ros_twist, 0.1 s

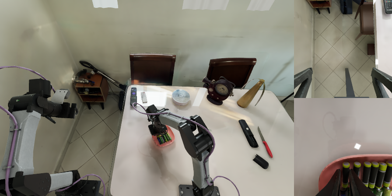R 324 -95 23, 10 5 -99, 41 -91 0, 13. L 277 356 305, 48 1 -88, -1 -100 -2, 90. Camera -109 -49 885, 64 2 -76, 4 -100 0

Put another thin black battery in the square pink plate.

right_twist: {linear: {x: 0.011, y: -0.021, z: 0.007}, angular: {x: 0.00, y: 0.00, z: 0.00}}
right_gripper: {position: 0.013}
left_twist: {linear: {x: 0.000, y: 0.000, z: 0.000}, angular: {x: 0.00, y: 0.00, z: 0.00}}
left_gripper: {position: 0.090}
